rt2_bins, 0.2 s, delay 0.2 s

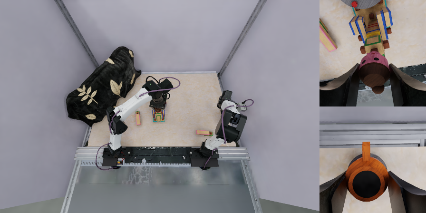R 261 -514 76, -3 -70 -71, -100 1 3, 60. L 258 9 212, 27 -5 -96, -22 -98 -1, 44. Camera -150 -21 979, 48 2 -88, 1 -100 -2

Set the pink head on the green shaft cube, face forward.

0 128 128 128 128 128 128 199 128 127 124 129 130 128 255
